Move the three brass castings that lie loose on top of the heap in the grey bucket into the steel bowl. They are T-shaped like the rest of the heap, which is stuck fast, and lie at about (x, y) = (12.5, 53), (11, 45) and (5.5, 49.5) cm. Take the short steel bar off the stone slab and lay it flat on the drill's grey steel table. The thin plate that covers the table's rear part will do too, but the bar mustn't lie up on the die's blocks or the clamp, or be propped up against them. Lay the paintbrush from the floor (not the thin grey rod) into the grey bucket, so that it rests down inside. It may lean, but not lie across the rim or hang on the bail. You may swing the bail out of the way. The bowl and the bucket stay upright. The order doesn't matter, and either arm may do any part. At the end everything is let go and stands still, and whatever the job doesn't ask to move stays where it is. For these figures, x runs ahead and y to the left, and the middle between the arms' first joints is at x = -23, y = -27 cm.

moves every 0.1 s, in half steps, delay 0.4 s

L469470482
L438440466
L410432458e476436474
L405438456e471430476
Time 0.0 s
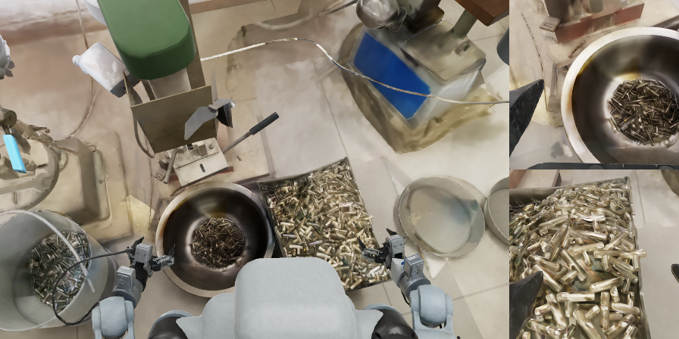C565 R593789333474560576596504529102e595740184 L425785326516561577598501479101e432740178

L413458456496498504491
L420468465496496502491
L428472469498496502493
L451484481e482458493
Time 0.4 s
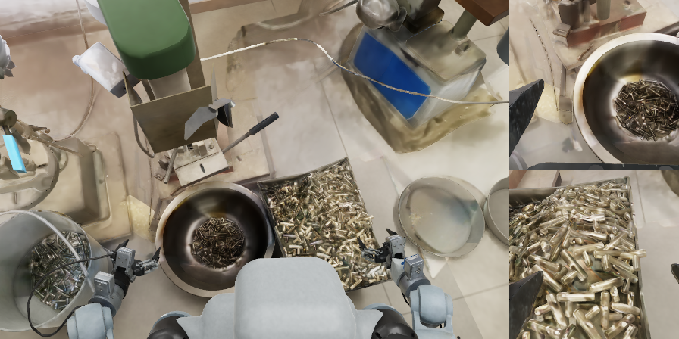C565 R593789333474560576596504529102e595740184 L410773318517561577598500478100e429733176

L451490481498498500490e478454493
L442494474496498500490
L422492469496496502493
L449494481
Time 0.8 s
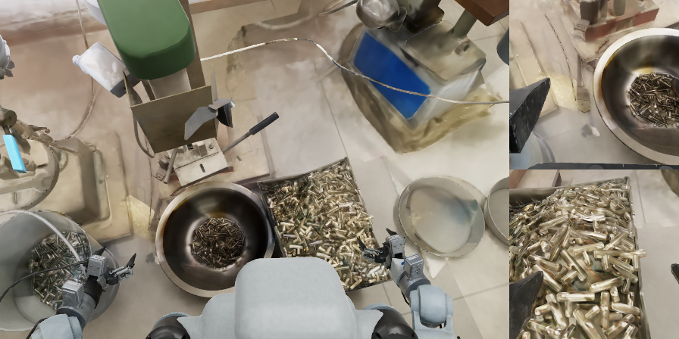C565 R593789333474560576596504529102e595740184 L400768314515562577598501480093e426727174

L447502483498498500487e480474503
L439508478498498498487e474472504
L422512471494496500491
L449508481
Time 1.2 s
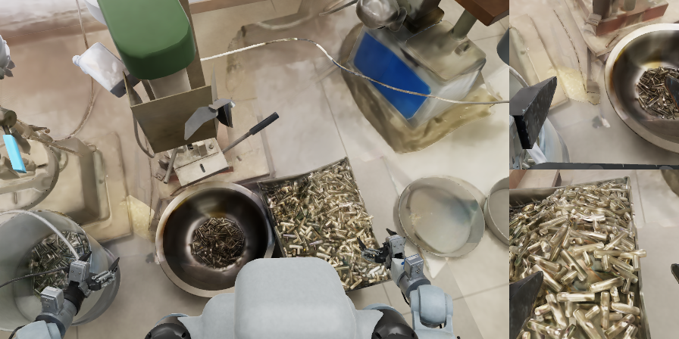C565 R593789333474560576596504529102e595740184 L388766309515563576598500481082e421720174

L449508485498498500488
L441516482498498498488
L423520477496496498491
L449514485
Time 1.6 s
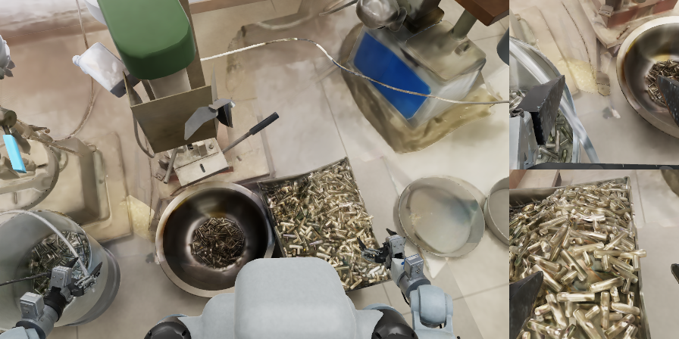C565 R593789333474560576596504529102e595740184 L377768306515565575598499481071e417717176

L449518489496496500490
L441524490496498500490
L429530487496498498493
L452520491
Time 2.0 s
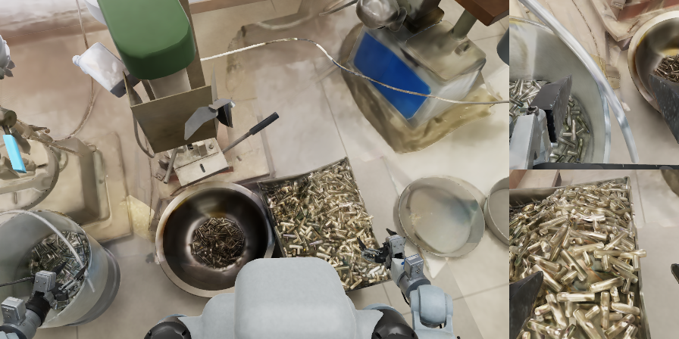C565 R593789333474560576596504529102e595740184 L366771303514566574598498483059e411716179

L458530501496496498500
L455544511496496498500
L445552517494494498500
L462534506496494500500
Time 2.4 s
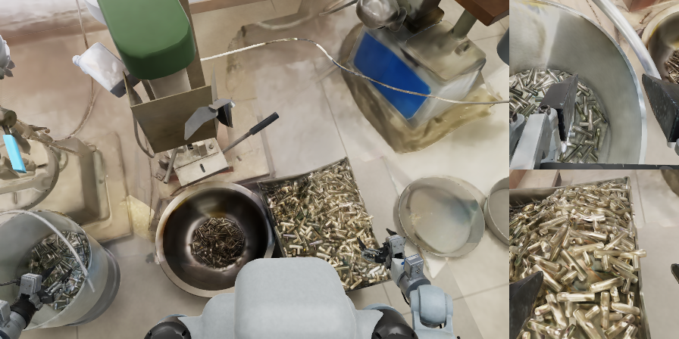C565 R593789333474560576596504529102e595740184 L357775301514567573599497484052e406717183

L473538512492492499500
L473554520486486499500
L470562530484486499500
L483538517490492499500
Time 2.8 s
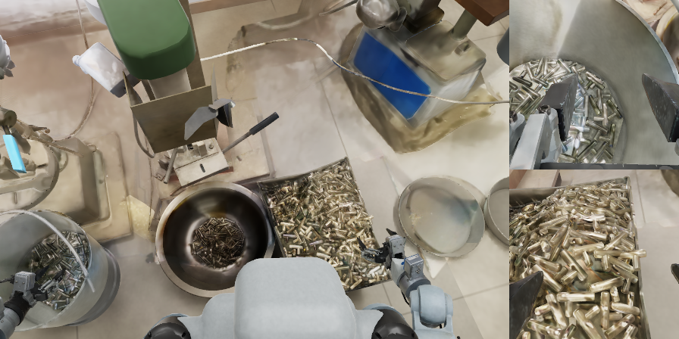C565 R593789333474560576596504529102e595740184 L349782304513569571599495486052e400718188

L483542517488490499500
L475556522482484499500
L480560531482484499500
L480560531482482499500
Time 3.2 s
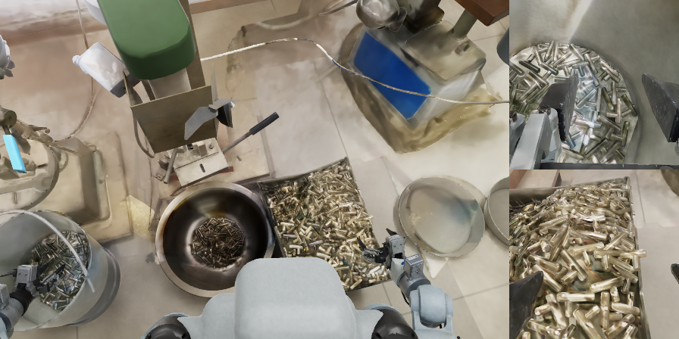C565 R593789333474560576596504529102e595740184 L343793309507576564600494496052e395719194

L478564529480482499500e461494552
L482556529482484499500e459482553
L481560523480484499500
L481564517478484499500
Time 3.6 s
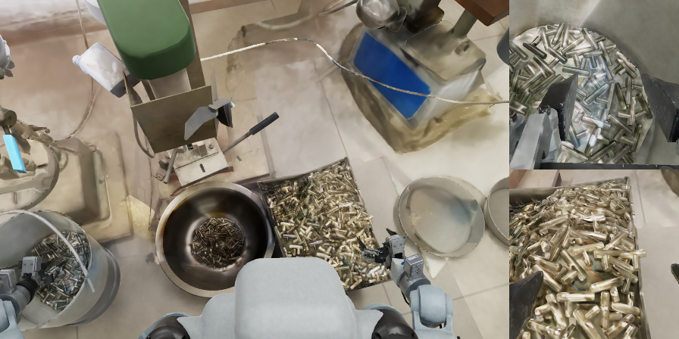C565 R593789333474560576596504529102e595740184 L339803314501583555599494508052e390720201

L483552523482486499500
L489530515490490499500e471472544
L489526509492492499500e471460542
L488532501488492501500
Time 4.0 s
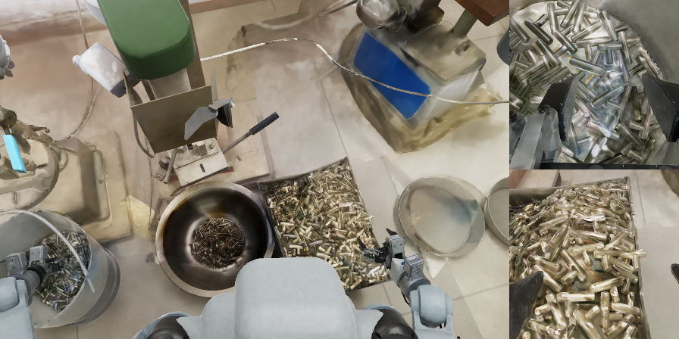C565 R593789333474560576596504529102e595740184 L336815320496590543598495520052e383718211

L488532501488492501500
L492524505492494501500e481472543
L492516507494496502500e479462543
L490518497492496501500
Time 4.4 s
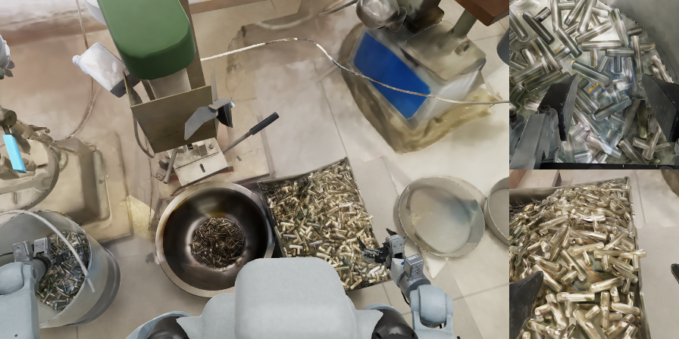C565 R593789333474560576596504529102e595740184 L334822324493593536596496528052e377714222

L490518495494496500500
L492514499496496500500
L492512503496496502500e488470537
L494510504e487466539
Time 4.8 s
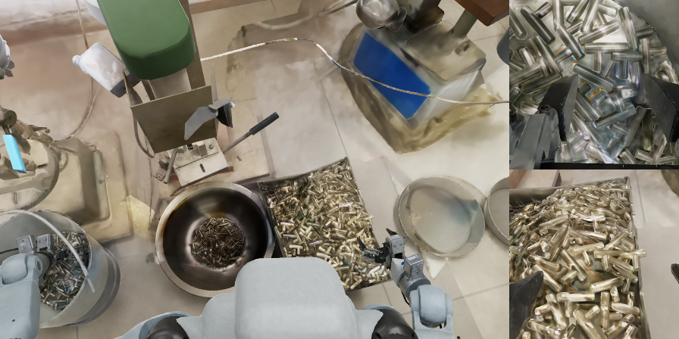C565 R593789333474560576596504529102e595740184 L333824326492594532595497531052e374710228

L494508496
L493504492
L494500498
hold
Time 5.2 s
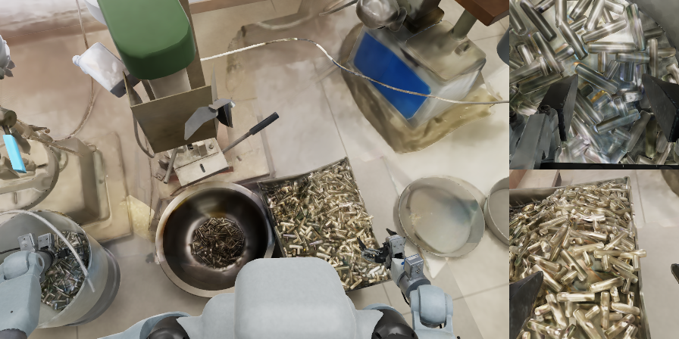C565 R593789333474560576596504529102e595740184 L332827327492595530594498533052e373707233

hold
L494516506498498500477
L491532511498498500477
L489538509498500502476
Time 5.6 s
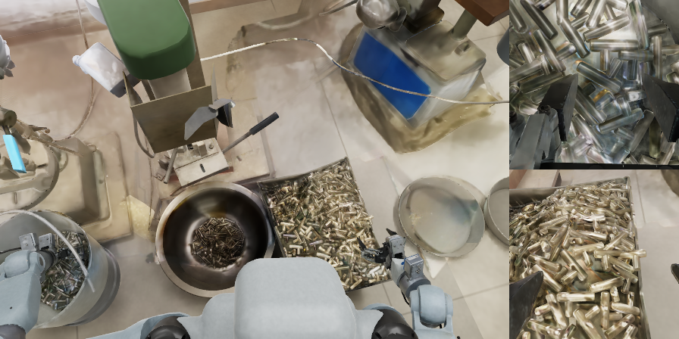C565 R593789333474560576596504529102e595740184 L332827326492595529594498533052e372705237

L490538499496500502487
L492532494496502502493
L494526494
L497518490
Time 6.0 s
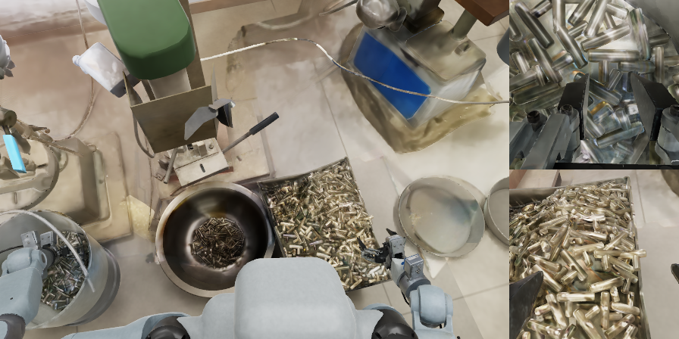C565 R593789333474560576596504529102e595740184 L331832330491595530594498535026e371701247

L498512494
L498506496498500498478
L500504496498500500478
L500504494500500500487
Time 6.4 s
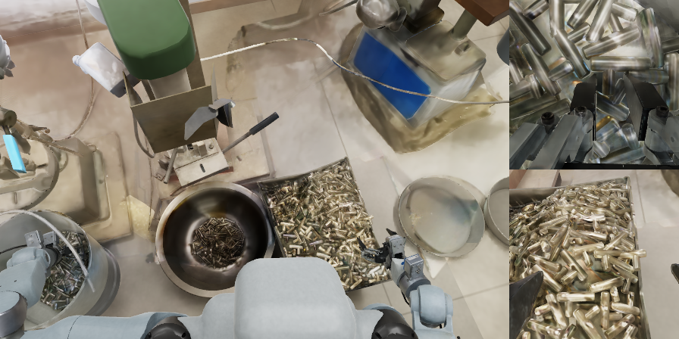C565 R593789333474560576596504529102e595740184 L330836330491595529594499534022e371698257

L500502494500500500491
L502502494498500500491
L502504494498500500491
L502492496
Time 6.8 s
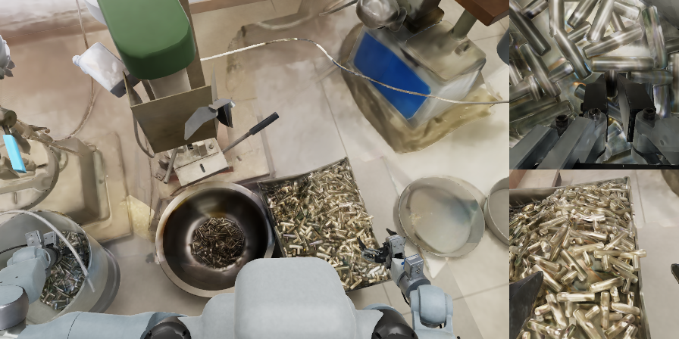C565 R593789333474560576596504529102e595740184 L330837331491595529594499534010e371698259

L502478496
L506434492
L510394497
L511414521512496497491
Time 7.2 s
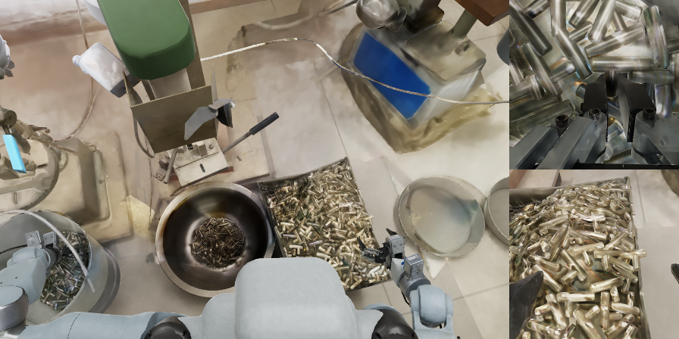C565 R593789333474560576596504529102e595740184 L330836329491596528594500533010e371700253

L505448540512498499491e505502478
L507490516e498488506
hold
hold
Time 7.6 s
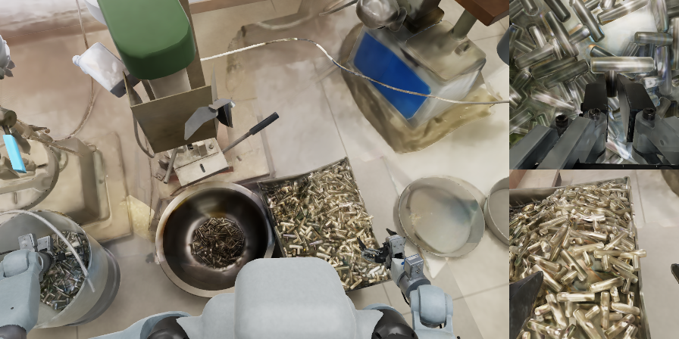C565 R593789333474560576596504529102e595740184 L330823325490596527594500534010e372708234

hold
hold
L518468471512502499491
L534436438522502499491
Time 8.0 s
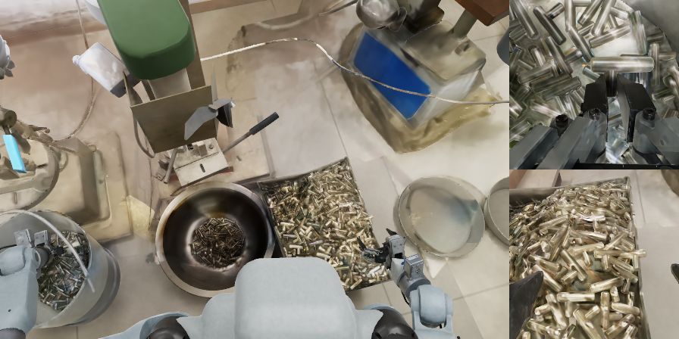C565 R593789333474560576596504529102e595740184 L331822327491596528594499534010e375709227

L547422419526500498491
L554414433526504498491e564462372
L556412439524504500491e565438392
L555418427520504501491
L561418430520504499491
L564418436518504499491e585444417
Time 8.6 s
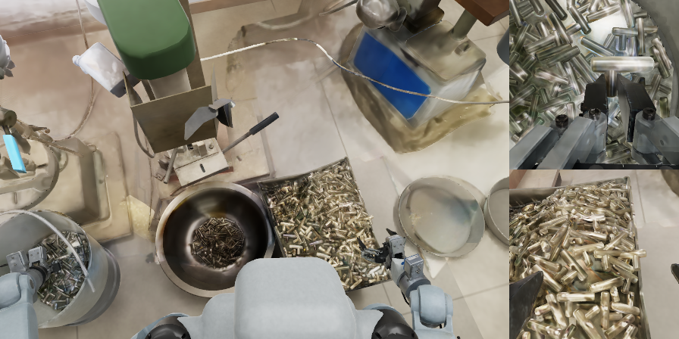C565 R593789333474560576596504529102e595740184 L338809313492589544594493532010e386711204

L571418448514504501491e585440429
L577420451510502501491
L592426470508502501491
L601432482
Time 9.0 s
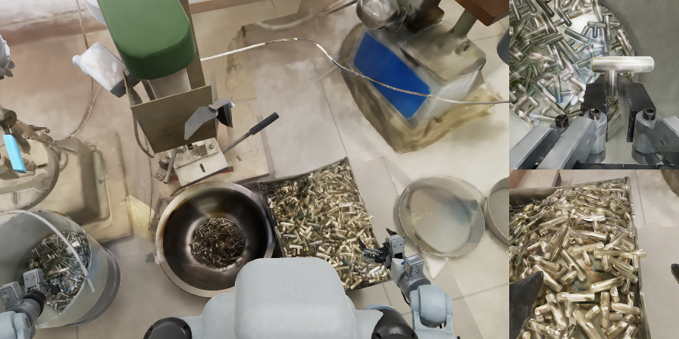C565 R593789333474560576596504529102e595740184 L349792299492582557595488529010e402701185

L598466502
L583494513
L581510517
L555506512
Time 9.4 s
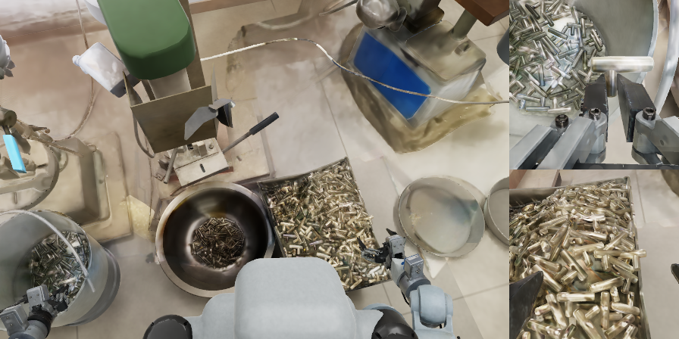C565 R593789333474560576596504529102e595740184 L365778291492579561595487529010e418694173

L551518515
L551532521
L566538528
L549524521e486500505
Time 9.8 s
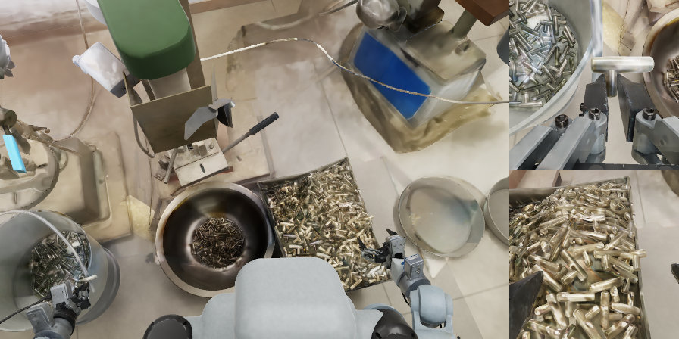C565 R593789333474560576596504529102e595740184 L379778293493579561595488527010e425693170

L545530521e477500511
L545544521
L558552530
L543532523
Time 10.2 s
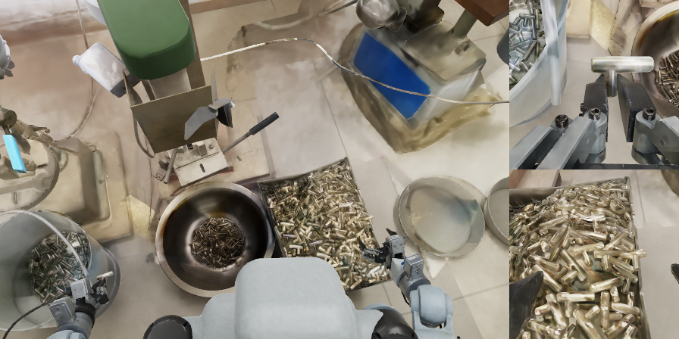C565 R593789333474560576596504529102e595740184 L388783297492579561595488528010e425696170

L541532523e467516516
L540542527e456520523
L556552530498502496491
L541536521
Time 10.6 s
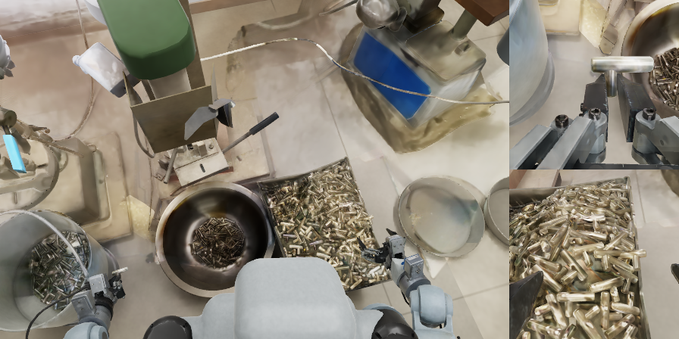C565 R593789333474560576596504529102e595740184 L397793302492579561595488528010e418700173

L537534522
L538544526
L550552531e456548537
L535536520e466530530
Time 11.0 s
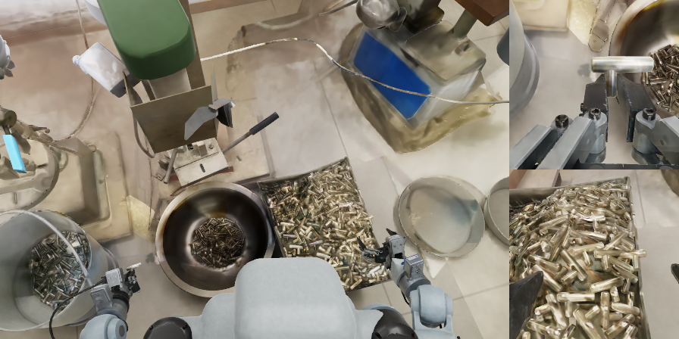C565 R593789333474560576596504529102e595740184 L404800306493580560595487528010e412705177

L535538520498502498491
L537546524
L548552531498500498491
L535538520
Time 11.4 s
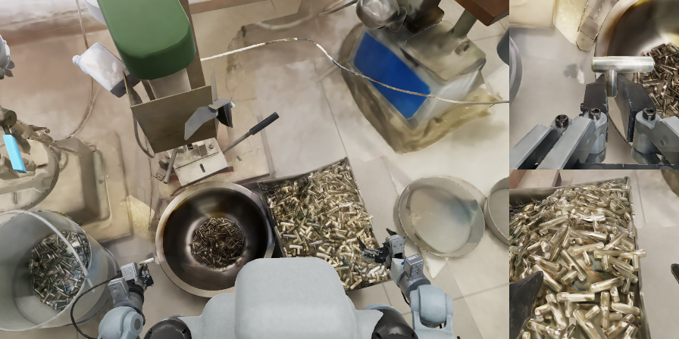C565 R593789333474560576596504529102e595740184 L411808311493579561595487528010e406714182

L533536524
L536546528
L546552533498500498491
L533538522
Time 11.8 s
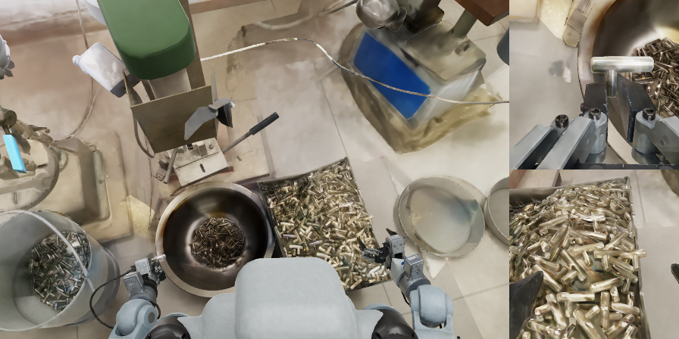C565 R593789333474560576596504529102e595740184 L419816316494580560595487528010e402724188

L533536522
L536546526496500500491
L546554531
L533536524
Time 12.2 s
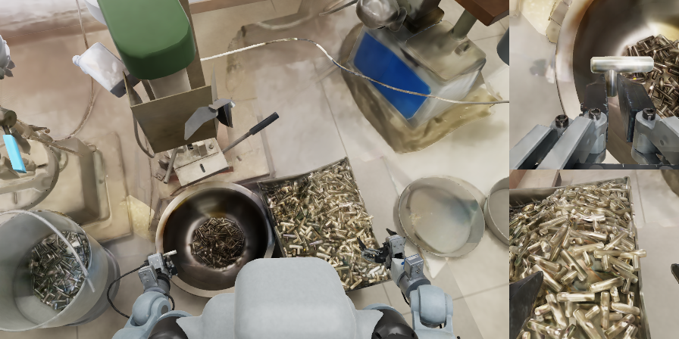C565 R593789333474560576596504529102e595740184 L425824321494580559595486528010e402735195

L533538522
L536546526496500498491
L546554531
L529538524
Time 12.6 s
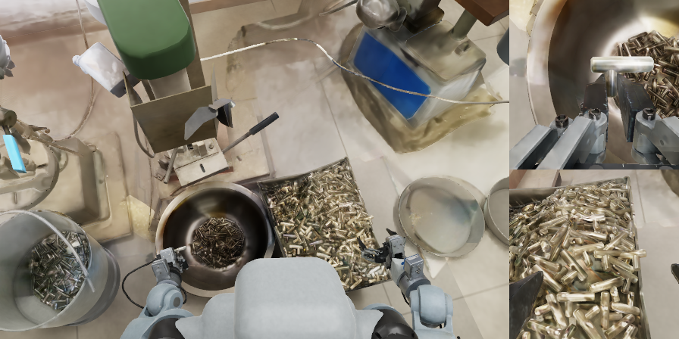C565 R593789333474560576596504529102e595740184 L433833327494581558595487528010e405748202

L531540522
L534548526
L544556529496500498491
L529540520
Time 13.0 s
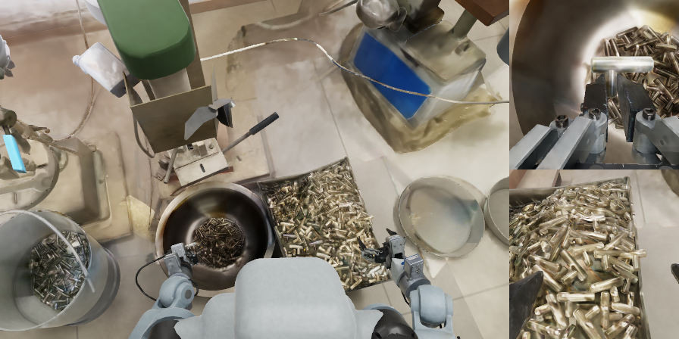C565 R593789333474560576596504529102e595740184 L440840332495582557595486529010e409756207

L527540522
L532550526498500500491e521536541
L542558529e529540548
L527540520496500500491
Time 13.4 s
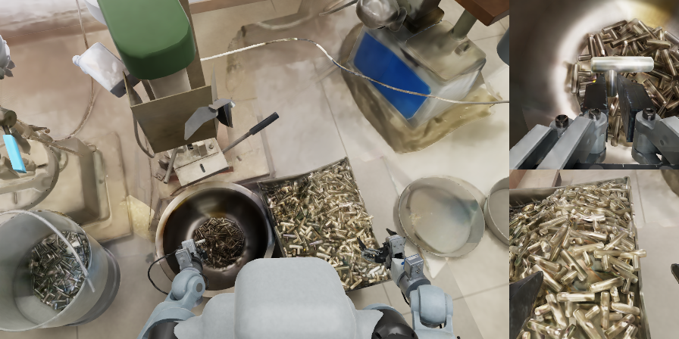C565 R593789333474560576596504529102e595740184 L447849337495583556595486529010e414765213

L527544518
L527548524
L533552522
L525544518
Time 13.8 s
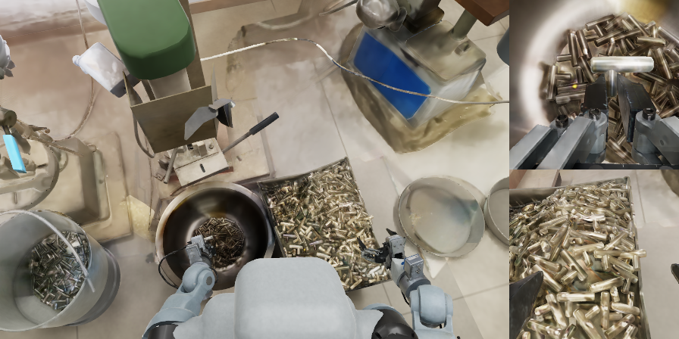C565 R593789333474560576596504529102e595740184 L453857342496583555595486529010e419771220

L515528509
L512524507
L512522507
L512522507
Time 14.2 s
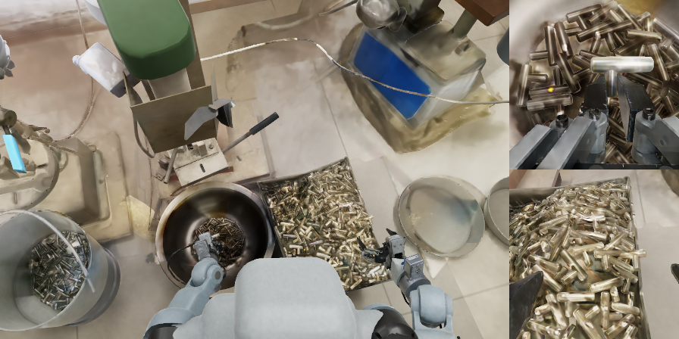C565 R593789333474560576596504529102e595740184 L458866347495584555595486529010e424776225

L510520505
L508516505
L506512502
L506512502
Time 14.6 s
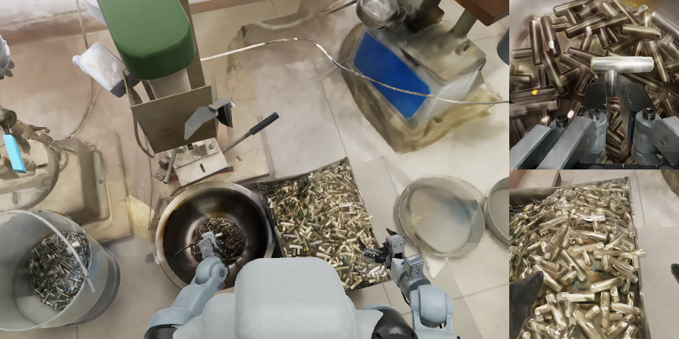C565 R593789333474560576596504529102e595740184 L460870349495584554595486529010e427778228

L506512502
L508514503
L504508502498500500519
L504504500498500500519
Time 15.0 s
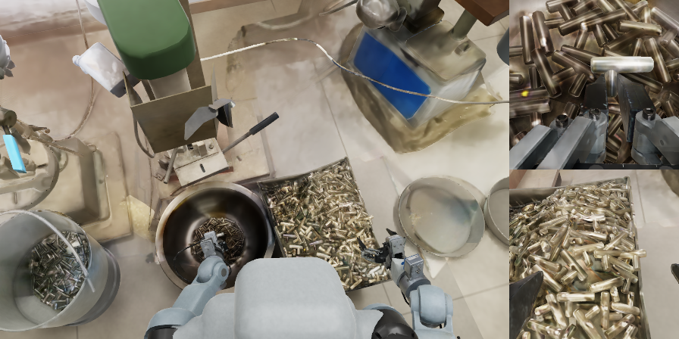C565 R593789333474560576596504529102e595740184 L461872349495584554595487529010e428778229

L502500500500500500516
L500502498500500498505
hold
hold
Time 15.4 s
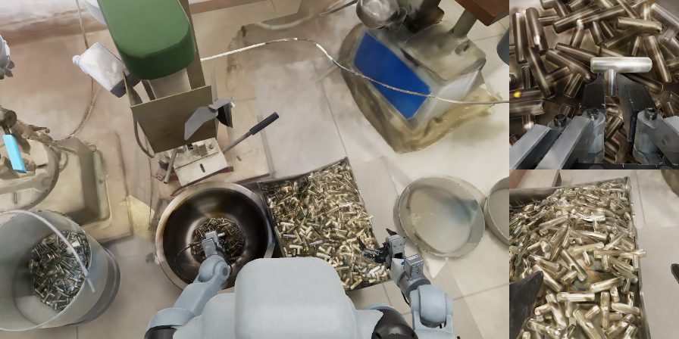C565 R593789333474560576596504529102e595740184 L462873350495584554595487529022e428779230

hold
hold
hold
hold
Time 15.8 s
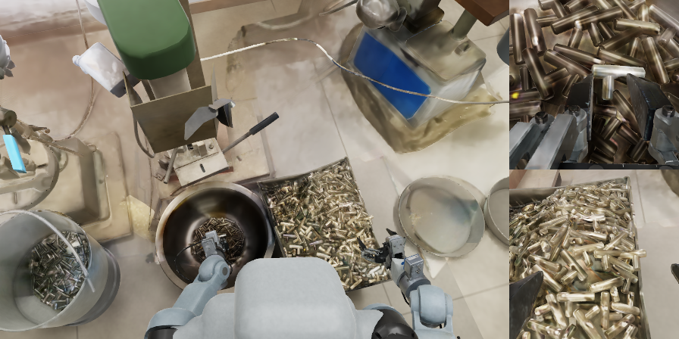C565 R593789333474560576596504529102e595740184 L462874350496584554595486529027e427777228

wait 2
L471466478500496500500
L443434456500494498500
L429414449502494496500
L431410450502494496500
L433410448502494496500
L433408450502494496500
L433410450502494496500e464428430
L433410450502494496500e470424430
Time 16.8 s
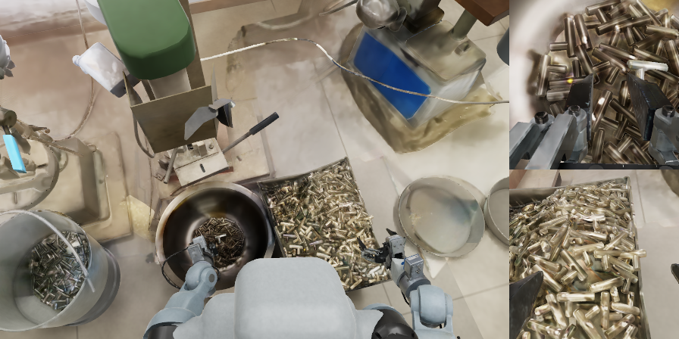C565 R593789333474560576596504529102e595740184 L449860340495584554593484534027e419769218

L431410448502492496500
L429410449502492498500
L431410450500492498500
L431410450500494498500
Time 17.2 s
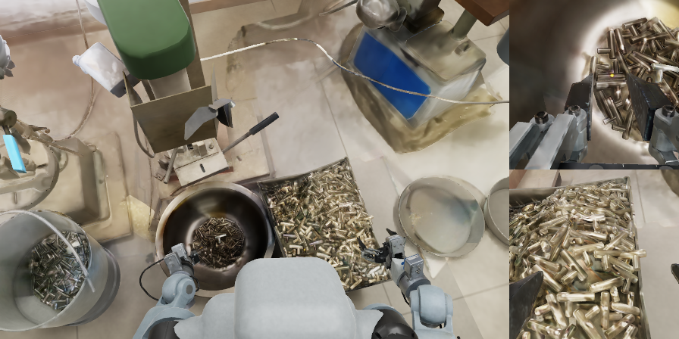C565 R593789333474560576596504529102e595740184 L435843329496584554590480538027e410755204

L429410449502494500500
L427412447500492500500
L429412445500490498506
L427408449500490500506e521392451
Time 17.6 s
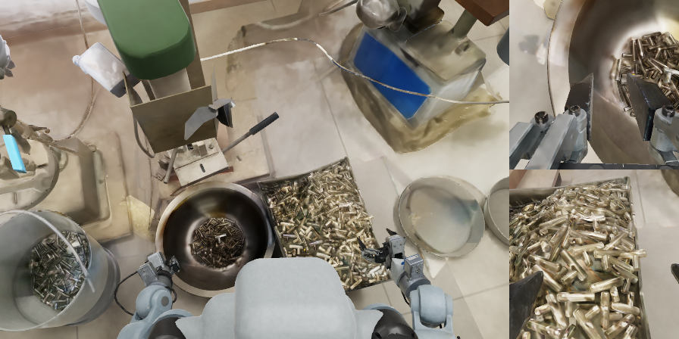C565 R593789333474560576596504529102e595740184 L421826319495584554587477543027e407737191

L427410447500490502507e523388459
L429410449500490502505
L429410447498486502508
L425408453498486504506e542410475
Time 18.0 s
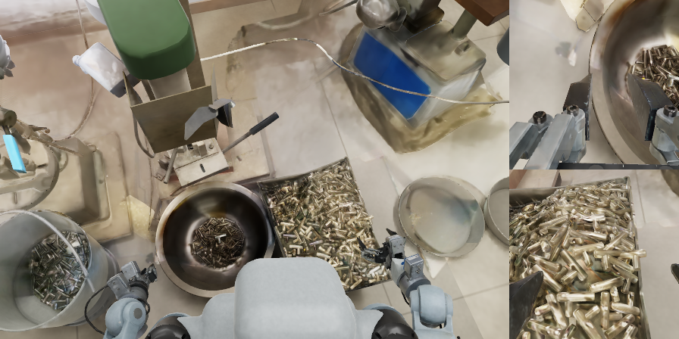C565 R593789333474560576596504529102e595740184 L405807307493584554583475550032e412716179

L420412459498486504509e529412486
L412418458496484506506
L414442470496486504507
L419464483496490504505
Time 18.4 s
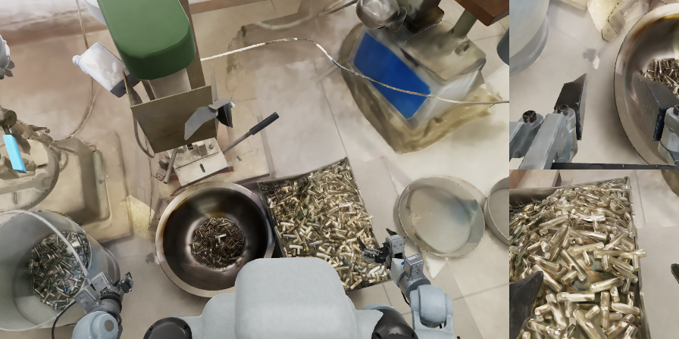C565 R593789333474560576596504529102e595740184 L393791299489584552578475557039e418701173

L421476487496490502500e477474515
L444484490498492502500e483476511
L444500498498494502500
L439514508498496500500
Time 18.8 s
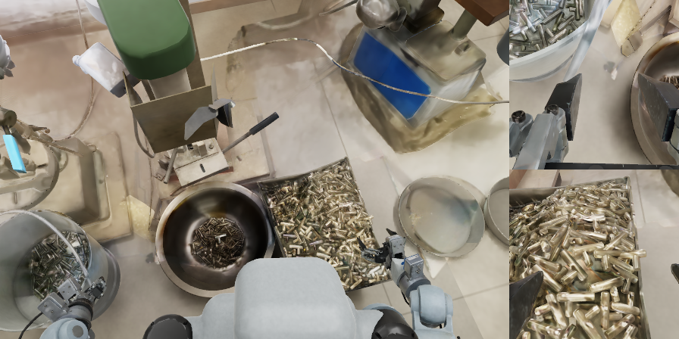C565 R593789333474560576596504529102e595740184 L378779293484585549573477564047e421691172

L425516511496494500500
L447512507
L453520513498496502500
L451534521498494502500
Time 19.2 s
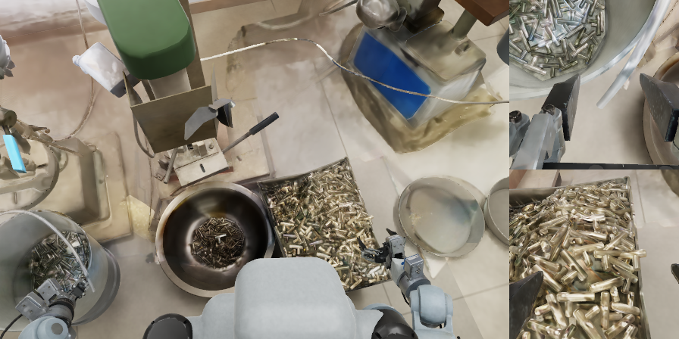C565 R593789333474560576596504529102e595740184 L364779294481586547570478568048e414689176

L442542526498494502500
L459530517
L461532518498494500500
L456540525498492500500
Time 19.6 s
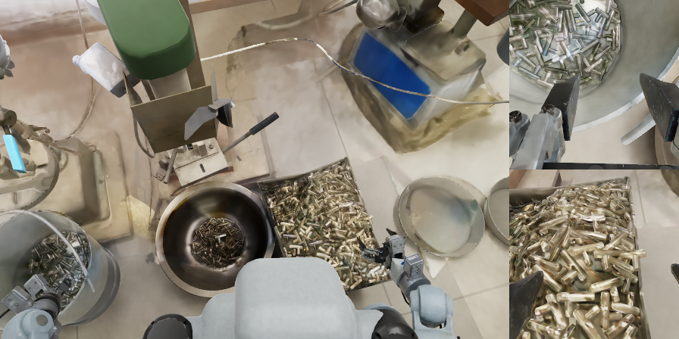C565 R593789333474560576596504529102e595740184 L355783297479587545568480570048e406691181

L450548531496494500500
L463536520
L465536520498494502500
L460544526498492502500
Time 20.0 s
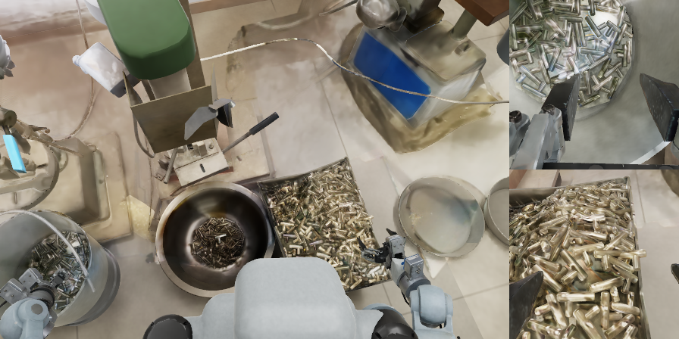C565 R593789333474560576596504529102e595740184 L347790303478587544566480573048e398695188

L458552533496494502500
L467536520
L467538520498494500500
L462546526498492500500
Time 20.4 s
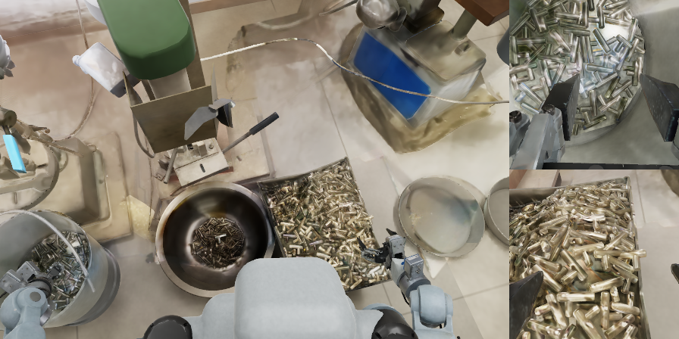C565 R593789333474560576596504529102e595740184 L338799309475588541563482575048e389698197

L458552535496494502500
L469538520
L469538520498494502500
L464546526498492502500
